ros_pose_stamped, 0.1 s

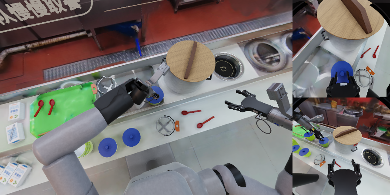R 262 -433 264, 76 30 -57, 38 -92 3, 70. L 448 -130 116, 21 -37 -90, -86 -50 0, 40. Camera 187 4 845, 32 -11 -94, -31 -95 0
right_pose: {position: {x: 0.2623, y: -0.4332, z: 0.2640}, orientation: {x: -0.869, y: -0.177, z: -0.456, w: 0.078}}
right_gripper: {position: 0.0704}
left_pose: {position: {x: 0.4481, y: -0.1297, z: 0.1158}, orientation: {x: 0.846, y: -0.486, z: 0.189, w: 0.109}}
left_gripper: {position: 0.0399}

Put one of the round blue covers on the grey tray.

left_pose: {position: {x: 0.4492, y: -0.1319, z: 0.1087}, orientation: {x: 0.846, y: -0.486, z: 0.189, w: 0.110}}
left_gripper: {position: 0.0398}
